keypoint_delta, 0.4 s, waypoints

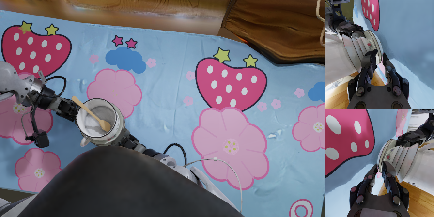R -118 1020 110, -68 52 52, -41 -86 32, 12. L -207 1019 163, 79 52 -34, -48 86 20, 12. Camera 1053, 0 98 18, 100 0 0

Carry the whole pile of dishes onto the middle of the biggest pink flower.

R614474484495488506505508498 L614474485507487498495508502
